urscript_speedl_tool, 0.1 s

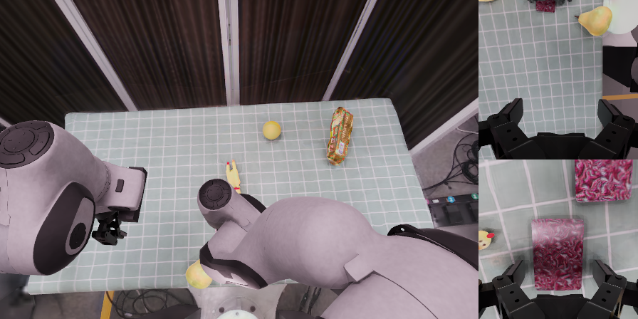R -55 905 161, 1 100 -1, -12 -1 -99, 78. L -253 620 136, -1 100 -3, -5 -3 -100, 85. Camera 915, -1 92 38, 100 1 0

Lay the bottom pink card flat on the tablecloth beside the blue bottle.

speedl(in_tool([0.000, 0.000, 0.000, 0.00, 0.00, 0.00]), a=5) # right
rq_move(20) # right
speedl(in_tool([0.000, 0.000, 0.000, 0.00, 0.00, 0.00]), a=5) # left
rq_move(0) # left
